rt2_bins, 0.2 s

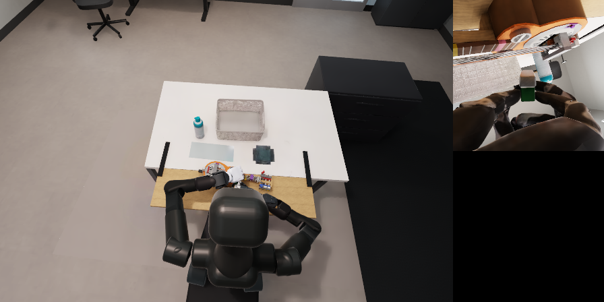R 399 -3 141, 79 47 -40, -38 88 29, 13, tips -15 98 166, -15 138 176, -33 104 137, -39 104 115, -53 104 115. L 419 7 134, -3 17 -99, 35 -92 -17, 13, tips 42 112 146, 41 156 144, 50 116 106, 63 116 91, 86 113 82. Camera -88 29 1286, 52 3 -86, 8 -100 2

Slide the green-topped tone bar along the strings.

0 128 128 128 128 128 128 255 128 128 128 128 128 128 128 128 128 128 128 128 128 128 128 128 128 128 128 128 128 132 128 126 129 129 132 129 128 128 128 128 128 128 128 128 128
